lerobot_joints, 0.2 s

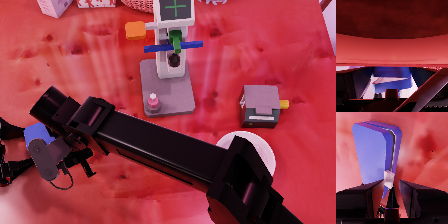R joints 61 144 128 -43 -2 -63, 277 233 55, 19 47 -86, -76 -48 -43, 27. L joints 34 117 52 -45 63 112, 290 320 9, 37 -82 -43, 91 41 -1, 72. Camera 0 0 711, 48 1 -88, 2 -100 0
{"right_j1.pos": 60.7, "right_j2.pos": 143.9, "right_j3.pos": 127.7, "right_j4.pos": -43.3, "right_j5.pos": -2.4, "right_j6.pos": -63.1, "right_grip.pos": 31, "left_j1.pos": 33.9, "left_j2.pos": 117.5, "left_j3.pos": 52.1, "left_j4.pos": -44.9, "left_j5.pos": 62.8, "left_j6.pos": 112.1, "left_grip.pos": 82}

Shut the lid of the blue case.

{"right_j1.pos": 61.0, "right_j2.pos": 145.3, "right_j3.pos": 128.6, "right_j4.pos": -45.1, "right_j5.pos": -1.5, "right_j6.pos": -63.9, "right_grip.pos": 30, "left_j1.pos": 34.0, "left_j2.pos": 117.2, "left_j3.pos": 51.8, "left_j4.pos": -44.5, "left_j5.pos": 63.8, "left_j6.pos": 112.1, "left_grip.pos": 69}
